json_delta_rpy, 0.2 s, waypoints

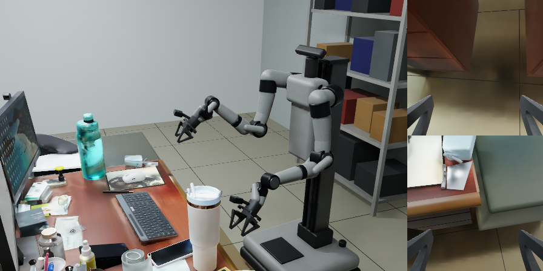R 605 -269 116, 68 -21 -71, -29 -96 0, 89. L 593 281 -103, 73 13 -67, 0 -98 -20, 89. Base. Camera 1372 1499 828, -43 -84 -34, -89 46 0

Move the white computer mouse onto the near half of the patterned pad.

{"right": {"position": {"x": 0.0, "y": -0.2, "z": 0.1}}, "base": {"forward": 9.6, "left": -0.8, "turn_left": 0.7}}
